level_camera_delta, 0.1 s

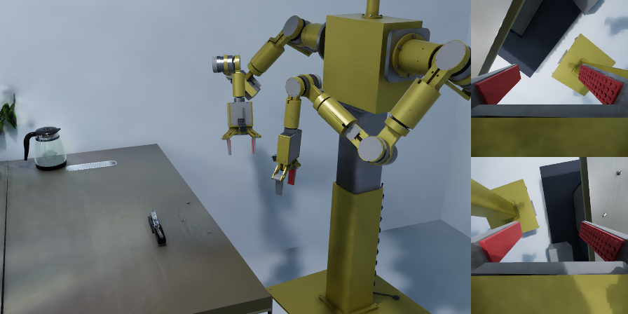R 24 704 1955, 5 96 -26, -98 0 -18, 83. L 162 712 1638, -6 100 4, 50 0 86, 83. Base. Camera 872, 0 34 94, 100 0 0

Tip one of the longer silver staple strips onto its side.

R500500500500500500500 B510500502
